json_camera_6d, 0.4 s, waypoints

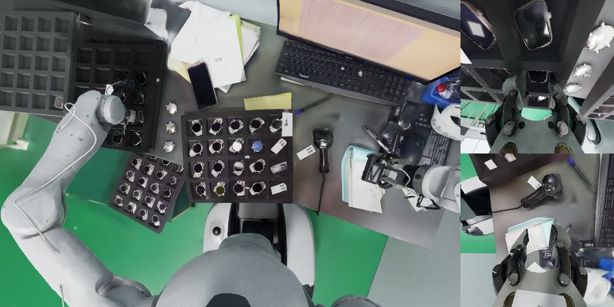R 408 35 792, -41 -18 89, 30 -95 -5, 42. L -349 -130 999, 6 -2 100, 99 10 -6, 40. Camera 991, -15 1 -99
{"right": {"position": [0.408, 0.035, 0.792], "rotation": [-0.860, -0.243, -0.448, 0.297, -0.954, -0.053], "gripper": 0.042}, "left": {"position": [-0.349, -0.130, 0.999], "rotation": [0.102, -0.995, -0.022, 0.993, 0.103, -0.057], "gripper": 0.040}}

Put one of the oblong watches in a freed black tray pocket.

{"right": {"position": [0.408, 0.035, 0.792], "rotation": [-0.861, -0.241, -0.448, 0.295, -0.954, -0.055], "gripper": 0.042}, "left": {"position": [-0.349, -0.129, 1.002], "rotation": [0.109, -0.994, -0.025, 0.993, 0.110, -0.048], "gripper": 0.028}}
